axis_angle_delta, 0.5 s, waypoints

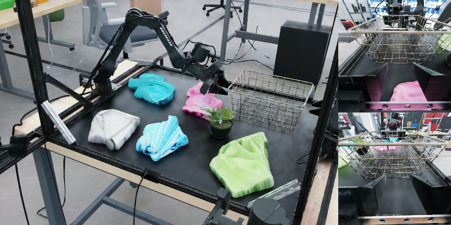R 197 -383 67, -2 93 -37, 100 2 -1, 55. L 180 -43 67, 3 -91 -41, -100 -4 1, 54. Camera -1107 -469 747, 76 41 -51, 48 -88 0

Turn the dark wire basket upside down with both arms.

right position: -0.6 3.4 -1.1; rotation: 0.09 -0.99 0.10 1.1; gripper: 5.6
left position: 0.9 -4.0 -1.1; rotation: -0.77 -0.06 -0.63 2.4; gripper: 5.6
